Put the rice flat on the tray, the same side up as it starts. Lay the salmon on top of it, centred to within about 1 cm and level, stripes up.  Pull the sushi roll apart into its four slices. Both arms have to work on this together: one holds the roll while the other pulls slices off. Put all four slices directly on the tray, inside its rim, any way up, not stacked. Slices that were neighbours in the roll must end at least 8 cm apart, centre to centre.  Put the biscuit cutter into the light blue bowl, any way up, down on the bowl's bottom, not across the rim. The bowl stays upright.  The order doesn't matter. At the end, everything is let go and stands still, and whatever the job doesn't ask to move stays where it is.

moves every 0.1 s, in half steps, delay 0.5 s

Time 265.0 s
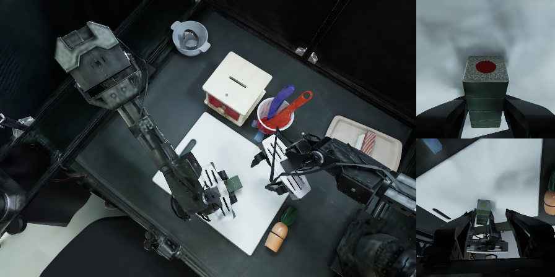C576 R531653260467593488549506413058 L514670254537591519537504407035

R484508496 L511488501
R485510495499502502500 L510490503
R485510495 L510490503
R488510494499502502500 L511488501
R488514492 L511488501
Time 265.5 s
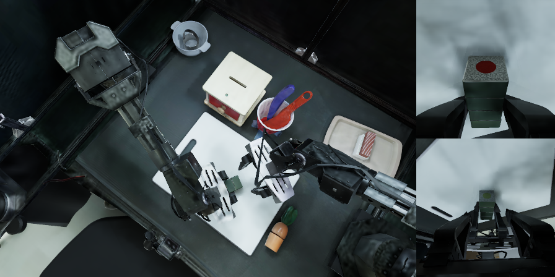C576 R523654258464592485542502409058 L514670254537591519537504407035

R491512491 L510488503
R494506490 L510490503
R496502491 L510490503
R498500490 L510490503
R497500492 L510488503
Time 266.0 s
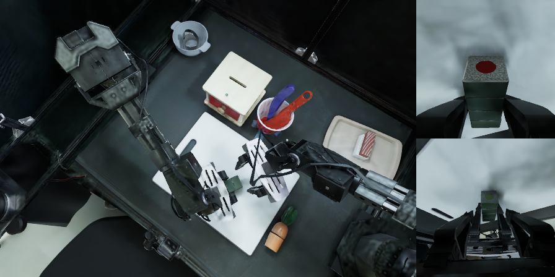C576 R521656259463592486540502409058 L514670254537591519537504407035

R497500492 L510490503
R497500492 L508490502
R497500492 L508490502
R498500490 L506490501
R497500492 L504490500
R500500496 L501492498
R500500496 L500490496
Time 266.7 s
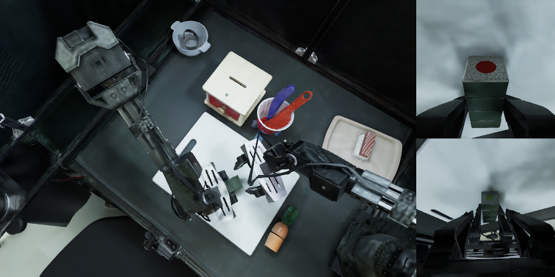C576 R520657259463592486540502408058 L514670254537591518538503407035

L500492496
L500490496
L500492496
L502492496
L500490496
